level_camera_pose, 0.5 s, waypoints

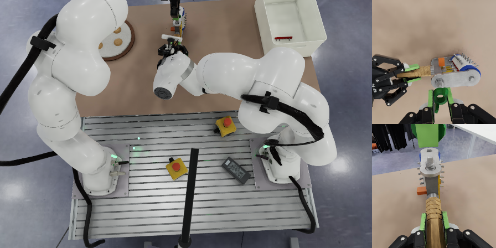R -55 1018 693, 11 41 91, 99 0 -12, 28. L -49 902 754, 0 100 2, 6 -2 100, 25. Camera 1083, -1 96 29, 100 1 0
R486755423511541591599500488028 L488725438500600502506498600025

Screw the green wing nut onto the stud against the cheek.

R486755423511541591599500488000 L488729439501600502506498600000
